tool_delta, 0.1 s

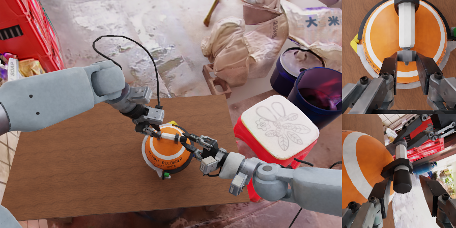R 45 728 319, -81 19 55, 9 -89 44, 39. L -44 731 339, 41 91 -9, -21 0 -98, 22. Camera 1381, 0 87 50, 100 0 0

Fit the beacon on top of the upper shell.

R498496499493500484501 L500500500500500500478
